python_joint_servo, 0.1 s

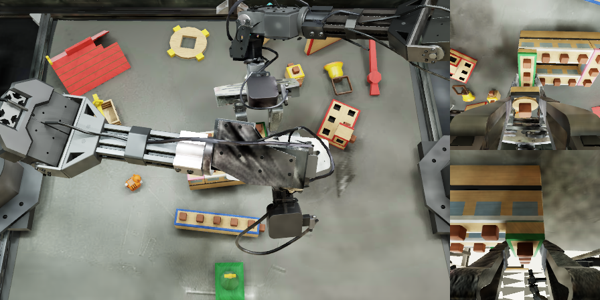R joints -26 35 -9 34 92 -129, 72 -51 81, -70 -9 -71, 13 -99 0, 31. L joints -11 42 -45 28 100 77, 16 -59 168, 45 3 -89, -14 99 -4, 30. Camera -267 12 839, 38 0 -92, 1 -100 0
right.servo_j([-0.462, 0.612, -0.163, 0.596, 1.612, -2.259])
right.gripper.move(0.031)
left.servo_j([-0.184, 0.739, -0.793, 0.485, 1.745, 1.343])
left.gripper.move(0.030)

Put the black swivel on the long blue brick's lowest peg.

right.servo_j([-0.460, 0.617, -0.163, 0.597, 1.607, -2.261])
right.gripper.move(0.000)
left.servo_j([-0.202, 0.775, -0.862, 0.492, 1.793, 1.362])
left.gripper.move(0.000)
